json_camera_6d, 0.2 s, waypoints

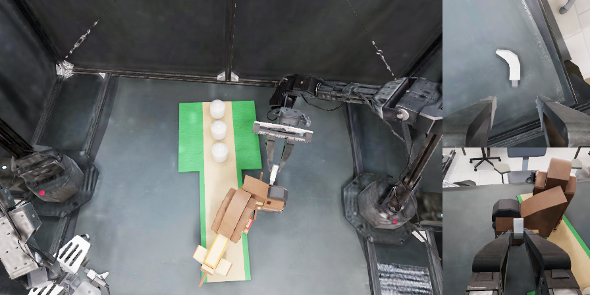R 138 52 770, -19 98 -8, -98 -18 7, 12. L -350 305 728, -1 44 90, -51 77 -38, 42. Camera 867, 1 -44 -90
{"right": {"position": [0.138, 0.052, 0.770], "rotation": [-0.050, -0.092, -0.994, -0.981, -0.184, 0.067], "gripper": 0.012}, "left": {"position": [-0.350, 0.305, 0.728], "rotation": [0.858, 0.464, -0.220, -0.514, 0.770, -0.378], "gripper": 0.042}}

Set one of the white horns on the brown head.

{"right": {"position": [0.138, 0.057, 0.771], "rotation": [-0.049, -0.092, -0.995, -0.981, -0.184, 0.065], "gripper": 0.000}, "left": {"position": [-0.350, 0.304, 0.728], "rotation": [0.857, 0.467, -0.220, -0.516, 0.769, -0.378], "gripper": 0.042}}
